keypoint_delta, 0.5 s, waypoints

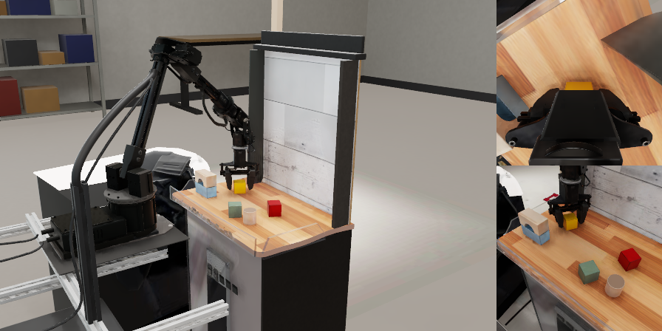R -22 422 1198, -1 100 -1, 100 1 8, 46. Camera 445, 0 30 95, 100 0 0

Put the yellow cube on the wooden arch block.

R500483503545500504453499498
